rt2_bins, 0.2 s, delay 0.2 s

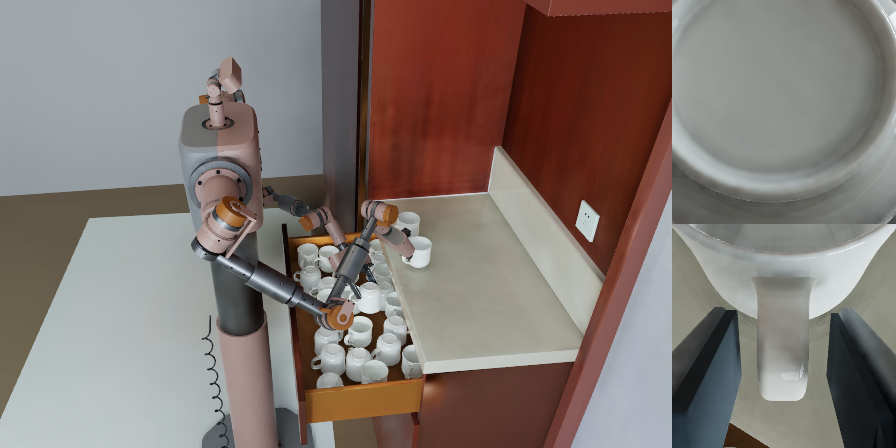R 546 -87 290, 50 28 -82, 50 -87 0, 25. L 425 -77 143, 40 -57 -72, -79 -61 5, 72. Camera 111 -1554 1440, 12 82 -56, 99 -14 0

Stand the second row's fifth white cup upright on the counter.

0 122 124 136 133 133 121 118 128 125 132 119 137 134 108
